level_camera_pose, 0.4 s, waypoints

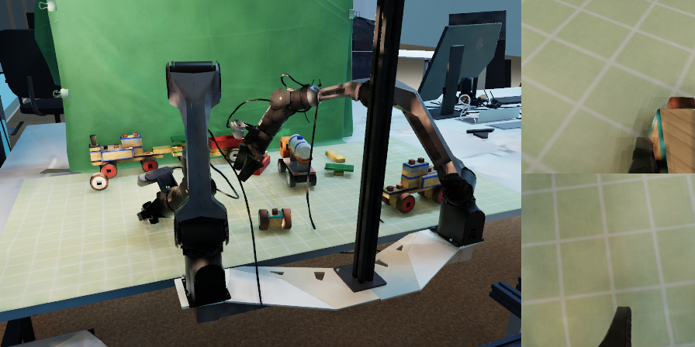R -55 413 1093, -53 84 -10, -23 -2 97, 72. L -273 480 967, -63 53 57, 67 0 74, 43. Camera 499, 0 36 93, 100 0 0
R486603523447584490477498597072 L432620492437553557567500574043

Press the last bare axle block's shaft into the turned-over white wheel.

R486603523447584489477498597072 L433611494440554559563487576030
